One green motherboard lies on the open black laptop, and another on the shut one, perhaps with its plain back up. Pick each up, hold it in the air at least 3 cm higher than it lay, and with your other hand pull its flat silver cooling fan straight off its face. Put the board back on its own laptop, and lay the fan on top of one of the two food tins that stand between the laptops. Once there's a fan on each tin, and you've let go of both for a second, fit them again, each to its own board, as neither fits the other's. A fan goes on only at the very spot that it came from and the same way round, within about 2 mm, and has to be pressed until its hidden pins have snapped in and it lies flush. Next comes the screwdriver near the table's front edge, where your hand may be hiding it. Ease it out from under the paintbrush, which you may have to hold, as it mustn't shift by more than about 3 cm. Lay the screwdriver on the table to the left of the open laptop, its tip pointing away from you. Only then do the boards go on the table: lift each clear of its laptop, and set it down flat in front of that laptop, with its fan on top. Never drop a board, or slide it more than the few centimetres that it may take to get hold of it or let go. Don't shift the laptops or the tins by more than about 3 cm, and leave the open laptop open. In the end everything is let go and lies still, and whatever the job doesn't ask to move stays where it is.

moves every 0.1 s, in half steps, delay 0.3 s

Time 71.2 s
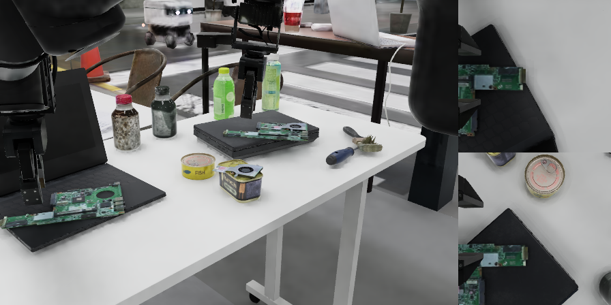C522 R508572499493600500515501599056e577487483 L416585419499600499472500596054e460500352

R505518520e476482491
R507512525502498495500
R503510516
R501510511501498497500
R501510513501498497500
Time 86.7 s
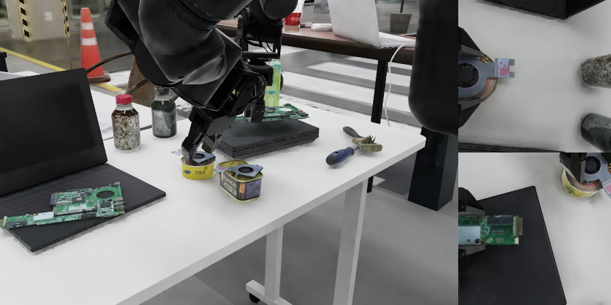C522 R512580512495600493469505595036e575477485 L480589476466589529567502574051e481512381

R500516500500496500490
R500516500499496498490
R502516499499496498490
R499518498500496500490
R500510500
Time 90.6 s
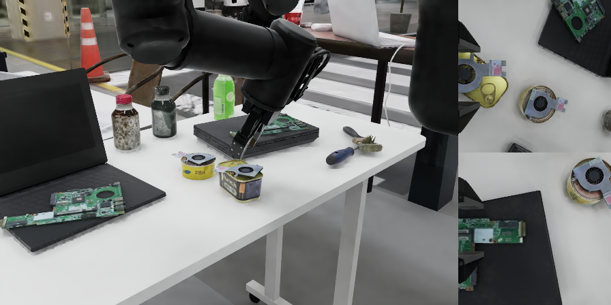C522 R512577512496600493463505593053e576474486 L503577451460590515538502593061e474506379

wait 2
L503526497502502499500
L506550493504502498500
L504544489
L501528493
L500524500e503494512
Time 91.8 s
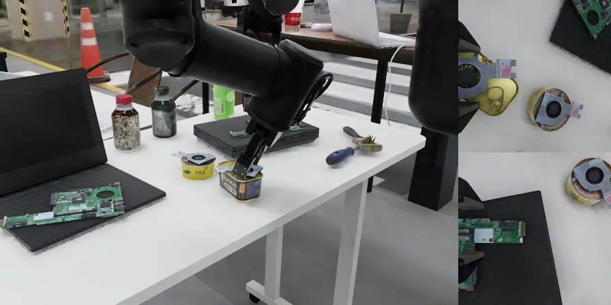C522 R512577512496600493463505593053e576474486 L504586450461590516539500592061e476507380

L498500501500500500487
L500500500500500500487
L500500500500500500487
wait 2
L500490500
L500482500
L499460503
L499442503e480458514
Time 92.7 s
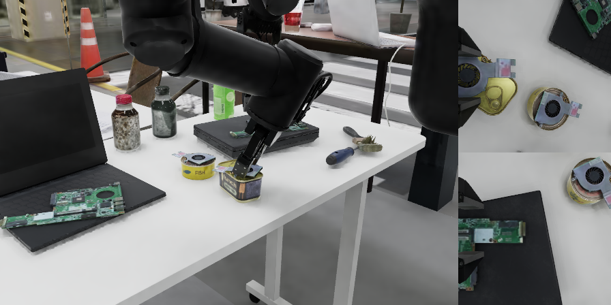C522 R512577512496600493463505593053e576474486 L504586449461591516539500592051e476506381

L500458504e484466514
L497482503
hold
hold
hold
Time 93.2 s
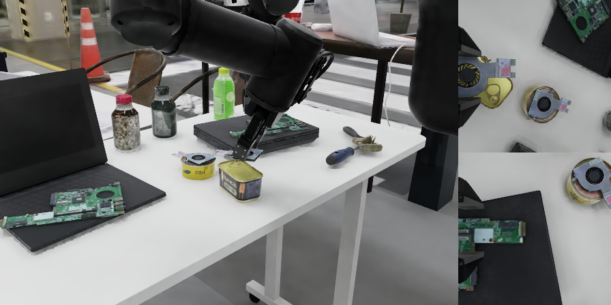C522 R512577512496600493463505593053e576474486 L504578450461591517538500592051e473501382

hold
R490500487502510504500 L470502496500492500490
R480500476501520506500 L439504493500482500490
R473498466500522509500 L427504494500478500490
R472500469502522508500 L428504496500480500490e481478493
R472500467500524509500 L427504494499480503490e481474498
R472500467500522509500 L425500495500480504490
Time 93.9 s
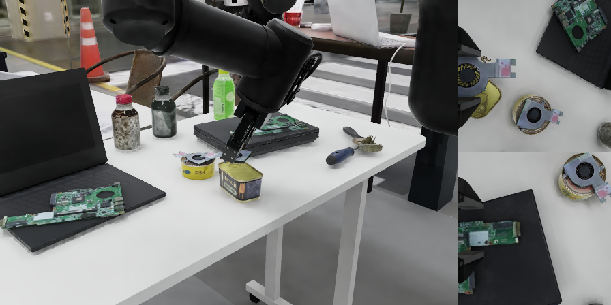C522 R510577510493600495471503596053e576475486 L497578448460591513532500595051e471500380

R472500467500522509500 L428504491499480503490
R474500468502524508500 L426504492500478500490
R474500468500522509500 L429504493500480500490e487480495
R473500466500522509500 L429504493500480500490e488478499
R474500468500524509500 L422502494499480503490
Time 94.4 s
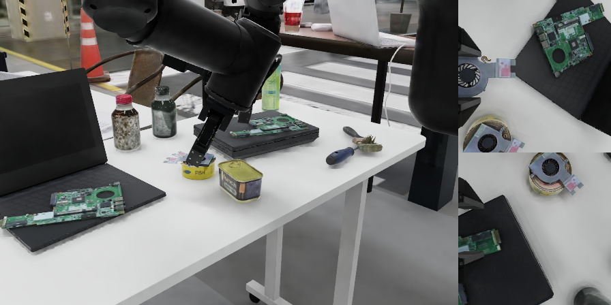C522 R504577503485599500492499600053e576479485 L479579447457590505514501599051e467497377

R475500465500522509500 L426504492499480503490
R476500467500522509500 L429504493501480502490
R474500468500522509500 L429504493501478502490
R474500468500522509500e508540490 L429504493498478501490e497490503
R474502468500522509505e509544487 L430508492500480500490e499490507
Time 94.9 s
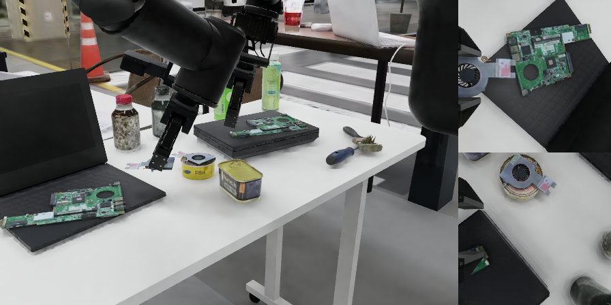C522 R497577496478597505513497599053e577485484 L461581445456590497497502600051e465494375

R473502460498524510505 L426506497501480502490
R474502462500522509500 L430508492499480503490
R472502462500522509500 L450532497498486501490
R472502462500524509500 L470556496500492500490
R474500463500520509500 L482560495500494500490
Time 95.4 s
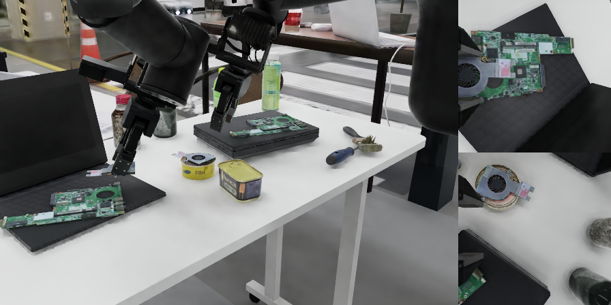C522 R491577490473595513534497594057e579493481 L443582442457590489478502598051e465493376

R474502462500522509500 L491534495
R472502462501524511500 L499510498
R474502462500520509500
R487502475498510505500
R489504481499506503500
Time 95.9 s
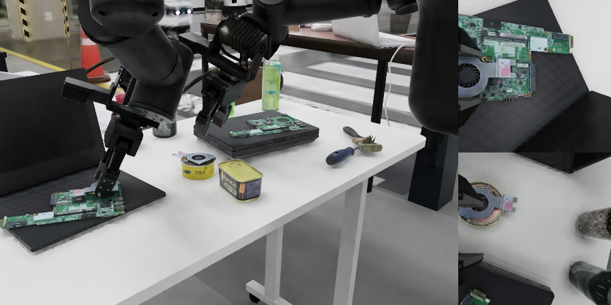C522 R484577483468592523556499583057e580501477 L437592441457589486472502596051e469498379

R490508487499508503500
R488510483500508504500
R491510489502508504500
R492508486501506502500
R489508485499506503500
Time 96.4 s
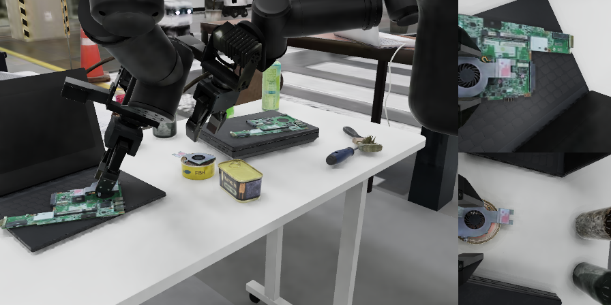C522 R482579479467591525562501578057e579505474 L437592442457589486472502596051e469498379

R490508487499508503500
R494504492
R496500495
R497496499
R497496497
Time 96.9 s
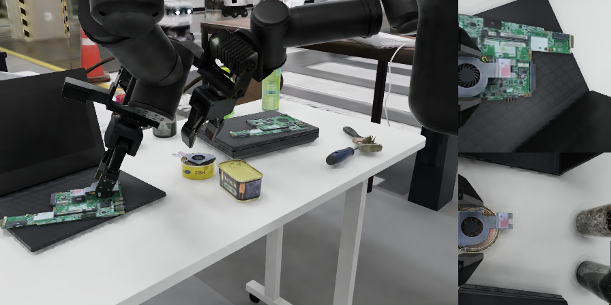C522 R480581477467590527567502574057e578508472 L437592442457589486472502596051e469498378

R497496497
R497498497
hold
hold
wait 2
R501522502 L502506499501498497490
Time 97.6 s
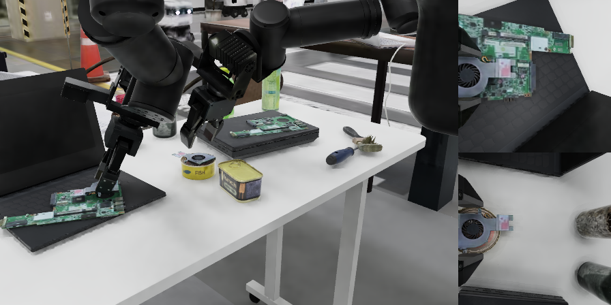C522 R480581476467590527567502574057e578509471 L437592442457589486472502596051e469498378

R501546502503500501500 L504510498
R504550498 L501508497
R504540494 L500508500
R501520497 L501506502
R501508497 L501508502
R501502497500500500478 L502506499
R502502499500500500478 L501504497
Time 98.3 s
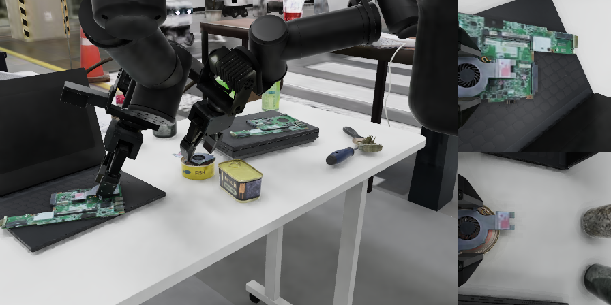C522 R479589477467590529568502574057e577510469 L437593441458590486471502596051e469499378

R502502499500500500484
R502502499499500498486
R502502499499500498486
R502502499500500500486
hold
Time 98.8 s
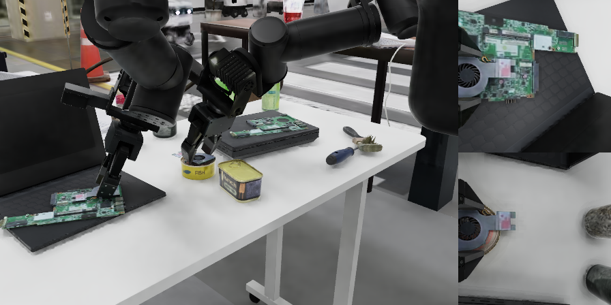C522 R479589476467590529568502574050e577511468 L437594442458590486471501596051e470499379

hold
R502492499
R500482500
R499474503
R495470504
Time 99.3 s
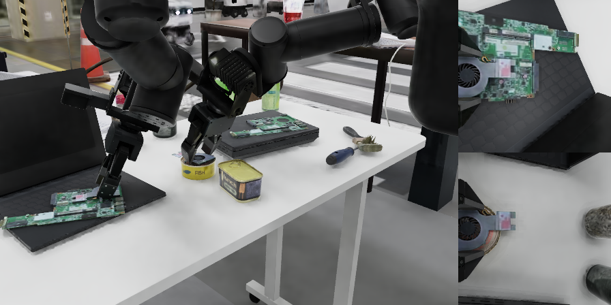C522 R480589476467590529568502574050e577510468 L437594441458590486471501596051e470499379

R495474504
R495476502
R495478504
R495478504
R497478503
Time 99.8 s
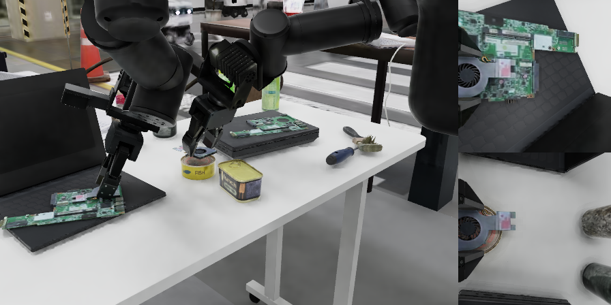C522 R480585476467590528567501574050e578510470 L437594441458590486471502596051e470499379

R496482502
R495488502
R495492504
R497494503
R497494503
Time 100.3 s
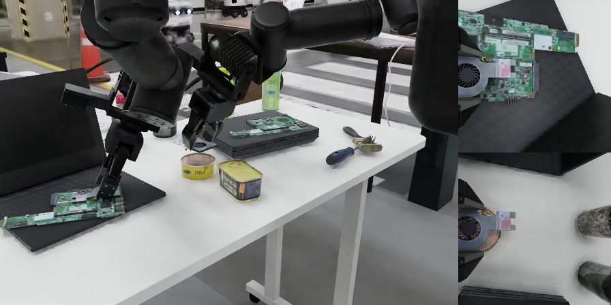C522 R480582476467590528567501574050e578509471 L437594441458590486471502596051e470499379

R496494502
R496496502
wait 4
R519498522500488500490 L500502500
R538498544500476500490 L500504500
R549498563504476498490 L503506501
R547498560504474498490 L503506501
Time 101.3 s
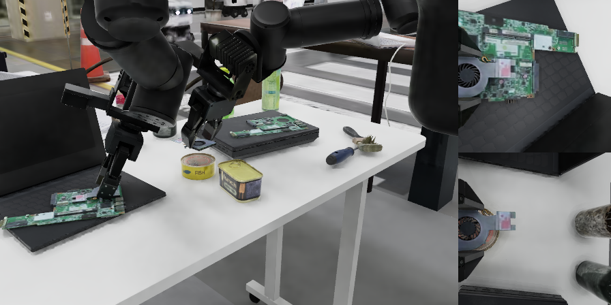C522 R480581476465590526565503576050e580507473 L437594441458590486471502596051e470499379

R548496557502472499490 L503504501
R549496559502476499490 L503504501
R547498560502476499490 L503504501
R549498559501472497490 L504504500
R549498559503474497490 L504504500
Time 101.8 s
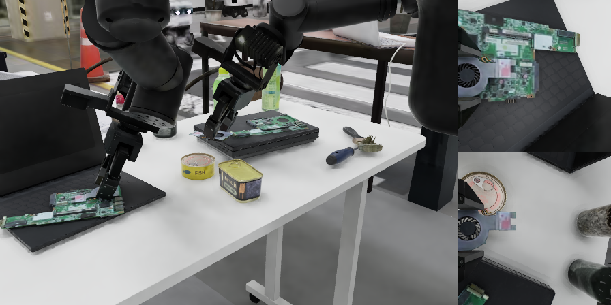C522 R490580489460590518547503588050e589501481 L437594441458590486471502596051e470500379

R549496559504476498490e534478517 L503498501
R551498558502474499490e538480516 L503492501
R549498554500476500490 L503488501
R549500554502476499490 L500490504
R551500558502474499490 L498492505
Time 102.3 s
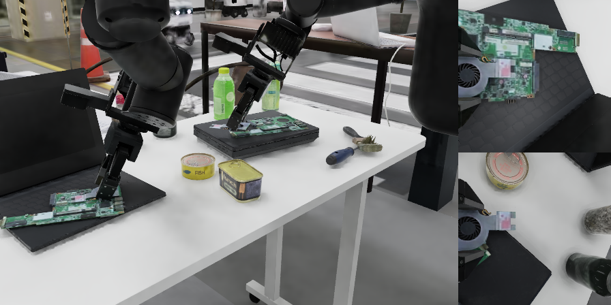C522 R502579504456590507521502598050e598493487 L437594441459590486471502596051e470499379

R550500556501476497490 L498496505
R551500558501476497490 L497496503
R549498559502474499490 L497496503
R551500558502478499490 L498496505
R551502558501476497490 L498496505
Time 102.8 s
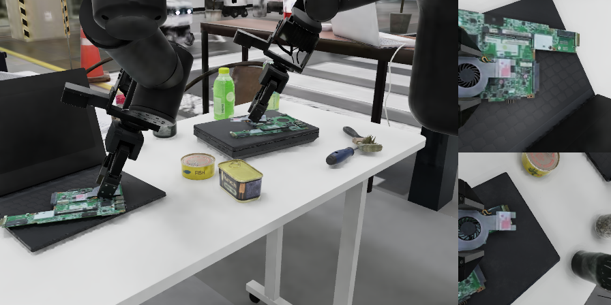C522 R512579515455589497500503600050e604488490 L437594441459590485471502596051e469499378

R549502554501476497490 L499496503
R544502553502480499490
R532502536502486499490
R525512526501490497490
R517518518500490500490
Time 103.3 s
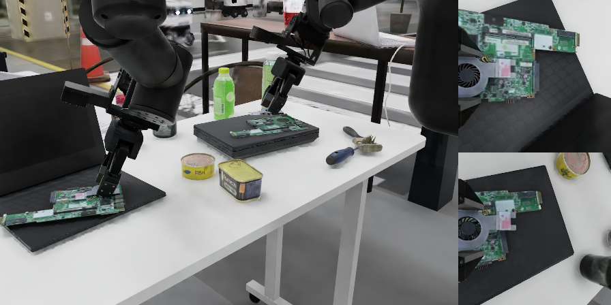C522 R523578528457589487476503597050e606486491 L437593441459590486471502596051e469499378

R518522516502492499490
R518520511501494497490
R513516509
R510514508499496498490
R512514508499494498490
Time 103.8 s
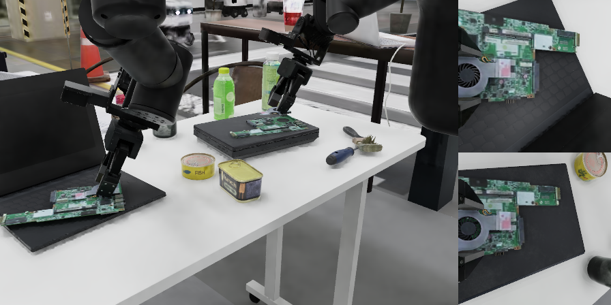C522 R528580534458589484468502595050e604487490 L437593441459590486471502596051e469499378

R510514508
R512516508501496497490
R508512503
R504508500
R504504498
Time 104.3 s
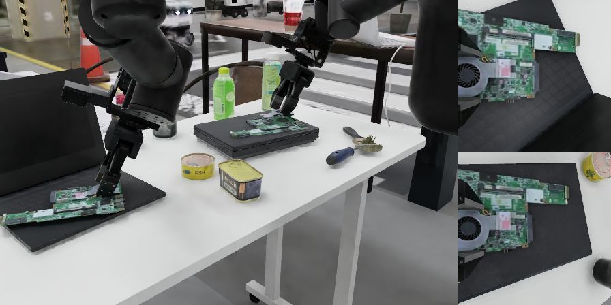C522 R530582537459589482464502593050e601490489 L437593441459590486471502596051e469499378

R504504498
R504504498
R504504498
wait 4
R504504498 L500506500
R505508498502500499490 L500512500
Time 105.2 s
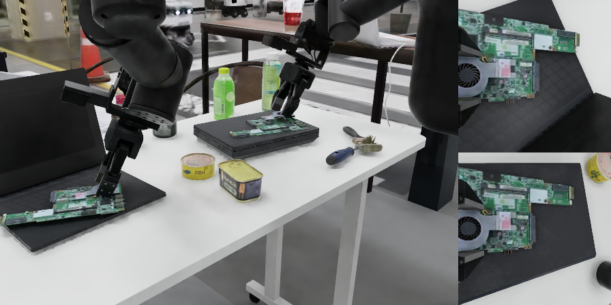C522 R531584537460590482463502593050e600491489 L437593441459590486471502596051e469499378

R504508498 L503510501499500498514
R502506499 L504506500499500498507
R500506500 L503492501
R498508501 L503482501
R497504499 L490486498504502498477
L479496497505502498477
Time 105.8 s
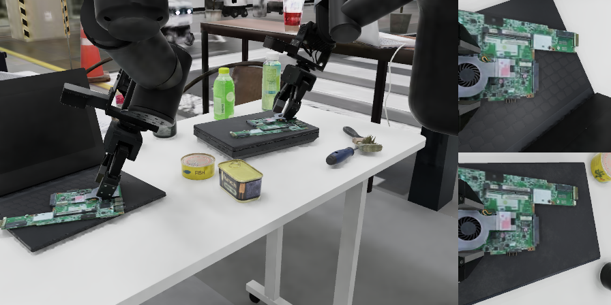C522 R532585536460590483463502593050e601491488 L437594441459590486471502596058e469499378

L484506494504500498484
L497510497
L504514498
L505514498
L506510499
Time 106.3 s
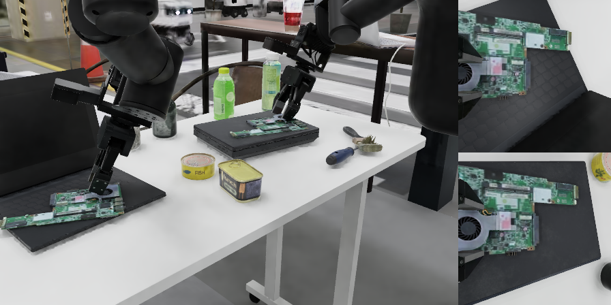C522 R531586536460590483463501593050e600492488 L434592441459591489472499596036e467498376

L505508498
L505502498
L506496499
L504490500
L500492500
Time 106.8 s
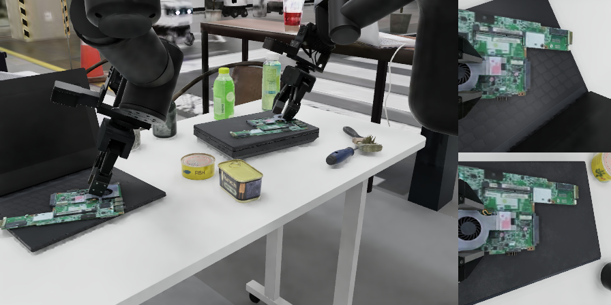C522 R531586536460590483463501593050e600492488 L434593441459591489471499596035e468498377

L499492498500500500526
L501490497500500500526
L502492499500500500519
L502498499500500500505
hold
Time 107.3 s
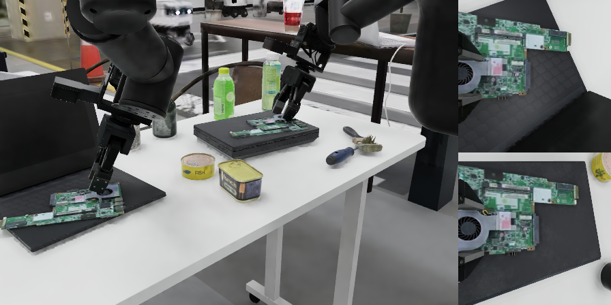C522 R531586536460590483463501593050e600492488 L434590441460591489472499596049e467497376

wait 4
R500506500
R502510499
R502508499
R502506499
R499504498
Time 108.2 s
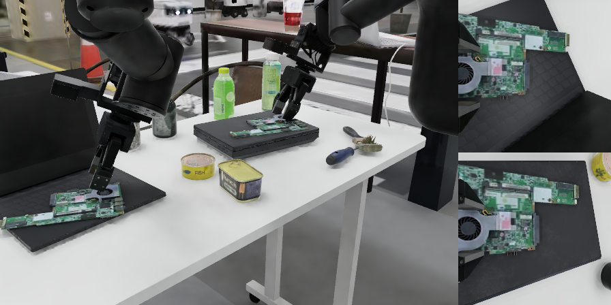C522 R531586536460590483463501593050e600492488 L434590441459591489472499596061e466496376

hold
R500494500
R500486500
R500488500
R498490505
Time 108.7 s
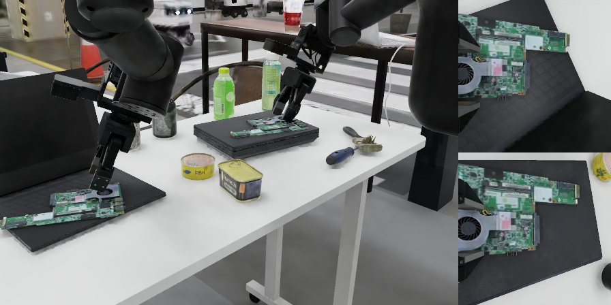C522 R531586536460590483463502593050e600492488 L434590441459591489472499596061e466496376

R497494503
R497494503
R497494503
R495494504
R497496503
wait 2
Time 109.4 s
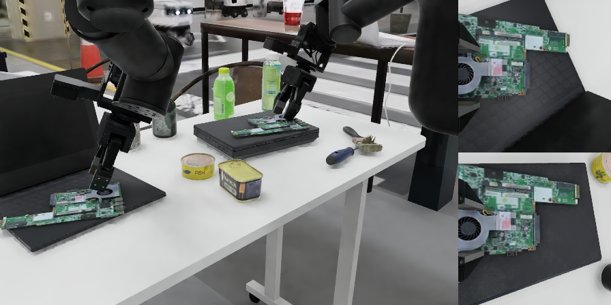C522 R532585536461590483463502593050e601491488 L434590441459591489472499596061e466496375

hold
R497504499 L510472502501512502500
R499508498 L520444504504524505500
R501510497 L516438506506524504500
R502508499 L528446509508528503500
R500504500 L543450511510534507500
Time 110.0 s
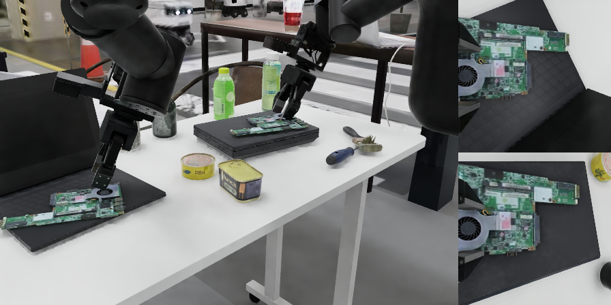C522 R531585537460590483463501593050e600491488 L436587441458590491477499597061e465495373

R499502498500500500514 L558460515510538507500
R499502498500500500511 L562472516509538505500
R502502499500500500508 L565480517509538505500
L565484517508538507500e495502480
R502470499504494498500 L560488516507536506500e497506484
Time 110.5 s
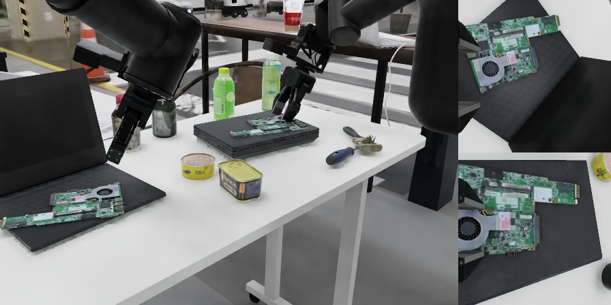C522 R531586536460590483463501593055e600492488 L446575444454588511506491599061e458487365

R504440500505488498500 L556492512506530504500
R502434505505490498500 L542490509506524504500
R516452506508484494500 L548492513506528504500
R529464502512474492500 L557490518509534505500
R539476504515472493500 L568492519510538507500
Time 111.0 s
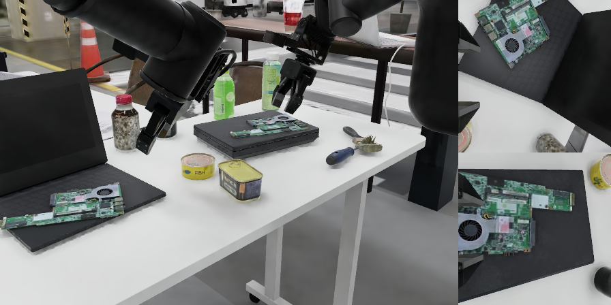C522 R532578536463591483458500591059e604487490 L462572448457585532538485591061e457487361

R542488505514472492500 L567494518508538507500
R546500503514472492500 L568496519507538506500
R546502503514472492500 L567496522509538505500e503510503
R547504503514472492500 L568498524510538507500e506514504
R546502503511472491500 L569504521509536505500
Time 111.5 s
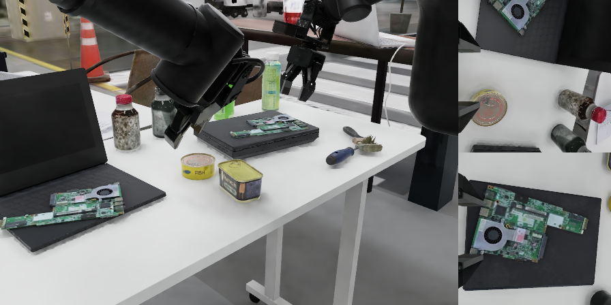C522 R540573537473595486437493577059e611480492 L478570453467580551566481573061e457486362

R546502503511472491500 L572504522509536505500
R546502505514472492500 L571506520508538507500
R546502503514472492500e531496497 L567506522508538507500
R546502503514474492500e531498497 L566508525508536507500
R542502501512474492500 L566508525510536507500
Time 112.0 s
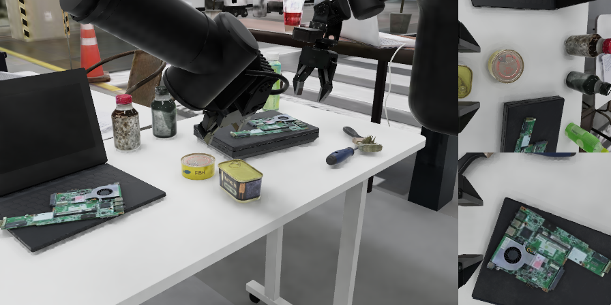C522 R552574538483598492419491557059e616478492 L497571458483573566587480545061e458488365

R544504500512472492500 L568508524510538507500e514512522
R543502502512472492500 L565510523508538507500e515514524
R546502503512472492500 L569510526510536507500
R546502503514472492500 L570508527510536507500
R546504503514474492500 L570512523508538507500
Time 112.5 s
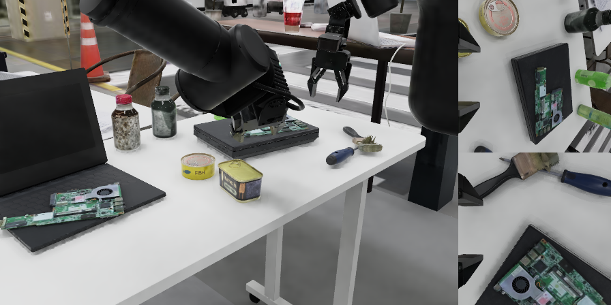C522 R563575539492600501406492534059e623476492 L514573464503568574598483511061e461489372

R544512500512472492500 L568510524510538507500
R544518500512472492500 L566508525510538507500
R546536499512472492485 L565510523508536507500
R545550497512472492485 L564508525510536507500e528520527
R530536493506484493489 L563512528510536507500e530528522
